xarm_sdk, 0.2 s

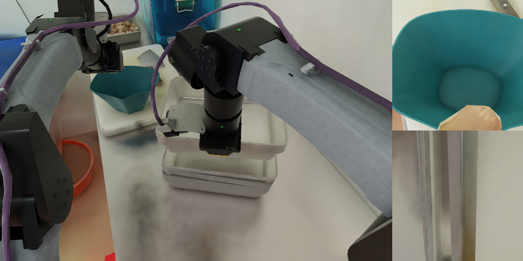R 364 13 208, 28 -2 -96, 95 -10 28, 8. L 596 278 243, 76 6 -64, 8 -100 0, 33. Camera 20 52 595, 70 1 -71, 1 -100 0
right.set_servo_cartesian([363.8, 13.0, 208.0, 163.7, -0.6, 84.2])
right.set_gripper_position(70)
left.set_servo_cartesian([596.1, 278.4, 243.3, -180.0, -49.9, 4.7])
left.set_gripper_position(304)

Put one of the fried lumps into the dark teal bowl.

right.set_servo_cartesian([365.1, 13.9, 205.9, 163.8, -0.6, 83.9])
right.set_gripper_position(0)
left.set_servo_cartesian([594.2, 277.2, 236.8, -180.1, -48.9, 4.3])
left.set_gripper_position(261)
